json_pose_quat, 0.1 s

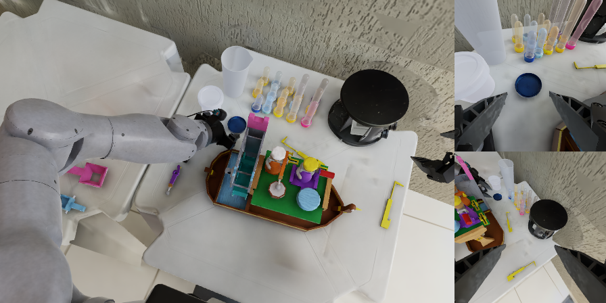R 498 -302 290, 45 42 -79, 81 -57 16, 82. L 517 158 35, 63 -28 -72, -39 -92 2, 73. Camera 100 12 897, 37 13 -92, 34 -94 0
{"right": {"position": [0.498, -0.302, 0.290], "rotation": [0.078, -0.828, -0.458, -0.313], "gripper": 0.082}, "left": {"position": [0.517, 0.158, 0.035], "rotation": [0.082, 0.911, -0.179, 0.364], "gripper": 0.073}}

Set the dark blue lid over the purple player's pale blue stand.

{"right": {"rotation": [0.078, -0.828, -0.459, -0.314], "gripper": 0.083}, "left": {"position": [0.519, 0.157, 0.036], "rotation": [0.083, 0.910, -0.177, 0.365], "gripper": 0.074}}
